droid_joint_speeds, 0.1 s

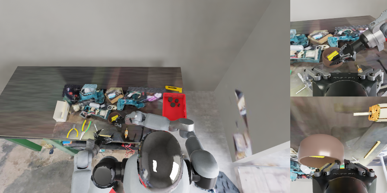R joints -14 92 -60 66 -136 21 17, 414 348 64, 5 80 -59, -100 7 0, 11. L joints 128 -71 -74 -135 -29 30 31, 304 337 186, 79 -24 -57, -27 -96 2, 102. Camera -91 34 1313, 53 2 -85, 2 -100 -1

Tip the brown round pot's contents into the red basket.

[0.18, -0.08, -0.03, 0.23, 0.16, 0.14, -0.05, 1.00, 0.00, 0.00, 0.00, 0.00, 0.00, 0.00, 0.00, 0.00]
